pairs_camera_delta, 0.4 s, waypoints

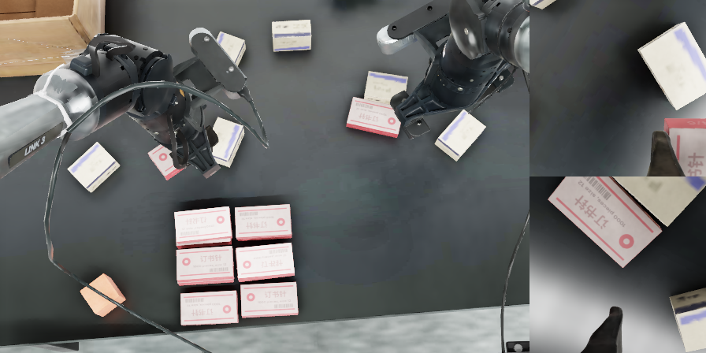R 215 -81 837, 3 30 95, 88 -47 11, 86. L -86 -46 825, 16 22 96, 59 76 -27, 38. Camera 853, -4 -31 -95

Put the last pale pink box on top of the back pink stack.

R: position x=-56 y=-22 z=-25 rotation rx=+1.1 ry=+10.5 rz=+34.3 grip=+1 | L: position x=+0 y=+0 z=+0 rotation rx=+0.0 ry=-0.1 rz=+0.1 grip=-7
